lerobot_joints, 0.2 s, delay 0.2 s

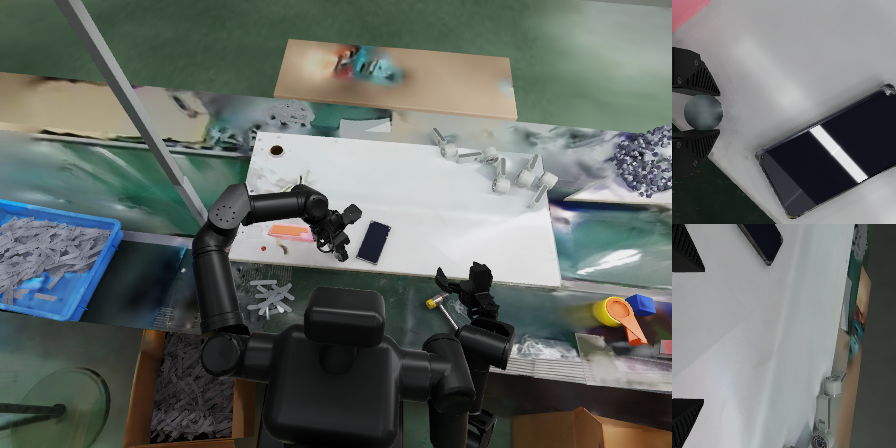R joints 27 -11 -35 -156 -4 68 42, 382 -353 123, 81 18 -56, 25 -97 5, 108. L joints 78 157 66 -89 136 58 35, 423 29 32, 6 -7 -100, -70 -71 0, 32. Camera -113 2 1251, 47 3 -88, 9 -100 1
{"right_j1.pos": 26.8, "right_j2.pos": -10.7, "right_j3.pos": -35.3, "right_j4.pos": -156.0, "right_j5.pos": -4.5, "right_j6.pos": 67.7, "right_j7.pos": 42.0, "right_grip.pos": 100, "left_j1.pos": 77.8, "left_j2.pos": 156.6, "left_j3.pos": 66.0, "left_j4.pos": -89.0, "left_j5.pos": 136.0, "left_j6.pos": 57.7, "left_j7.pos": 35.2, "left_grip.pos": 30}

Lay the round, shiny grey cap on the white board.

{"right_j1.pos": 26.8, "right_j2.pos": -10.7, "right_j3.pos": -35.3, "right_j4.pos": -156.0, "right_j5.pos": -4.5, "right_j6.pos": 67.7, "right_j7.pos": 42.0, "right_grip.pos": 100, "left_j1.pos": 79.4, "left_j2.pos": 156.9, "left_j3.pos": 65.7, "left_j4.pos": -88.5, "left_j5.pos": 134.5, "left_j6.pos": 56.5, "left_j7.pos": 34.8, "left_grip.pos": 44}
